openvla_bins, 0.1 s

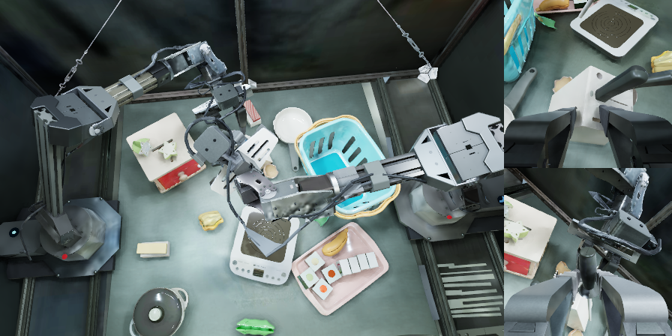R -46 -61 682, -36 -54 76, 67 -72 -19, 15. L -37 -85 837, 37 84 40, -88 46 -15, 21. Camera 878, -2 -38 -93

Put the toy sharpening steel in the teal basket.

140 127 128 118 132 128 0 128 128 128 128 128 128 82
